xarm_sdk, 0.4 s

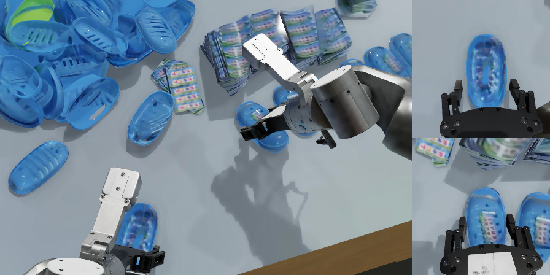R 509 -154 24, 46 20 -86, 37 -93 -2, 58. L 352 115 35, 43 -23 -87, -47 -88 1, 69. Camera 119 64 816, 44 -13 -89, -28 -96 0
right.set_servo_cartesian([508.6, -153.7, 24.1, -178.4, -30.1, 20.9])
right.set_gripper_position(712)
left.set_servo_cartesian([351.8, 115.4, 35.4, 179.6, -29.2, -27.8])
left.set_gripper_position(841)

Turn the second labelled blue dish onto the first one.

right.set_servo_cartesian([508.3, -149.9, 55.8, -162.9, -32.9, 9.6])
right.set_gripper_position(218)
left.set_servo_cartesian([360.3, 107.6, 68.0, 170.6, -30.6, -22.3])
left.set_gripper_position(850)
